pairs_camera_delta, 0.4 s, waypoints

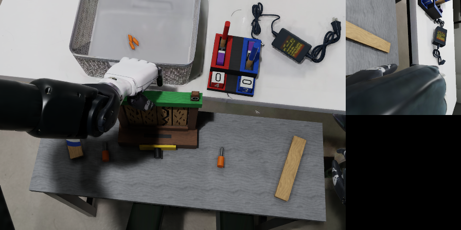R 368 94 856, -32 -52 79, 12 -85 -51, 21, tips -29 88 166, -31 134 176, -32 98 117, -51 101 113, -69 103 108. L -36 -43 798, 26 36 89, 31 -91 28, 40, tips -12 92 170, -14 149 179, 0 104 118, 20 108 119, 38 109 119. Camera 875, 0 -36 -93

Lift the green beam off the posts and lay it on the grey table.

R: rotation rx=+0.0 ry=-0.1 rz=+0.1 grip=+7 thumb thumb_x=+0 thumb_y=+1 thumb_z=+0 index index_x=+0 index_y=-1 index_z=+0 | L: position x=-3 y=+8 z=+22 rotation rx=-0.3 ry=-0.5 rz=-0.2 grip=+6 thumb thumb_x=+0 thumb_y=+0 thumb_z=+0 index index_x=+0 index_y=+0 index_z=+0
